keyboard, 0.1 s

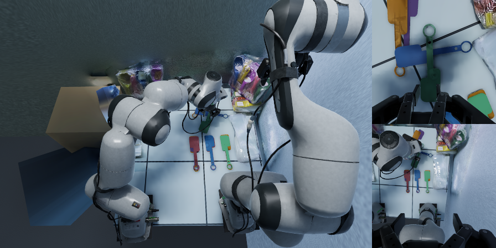R 293 569 463, 0 100 0, 100 0 7, 90. L 115 1100 656, 0 100 1, 93 0 -37, 36. Camera 1183, -1 88 48, 100 1 0

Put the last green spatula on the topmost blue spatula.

L> x1
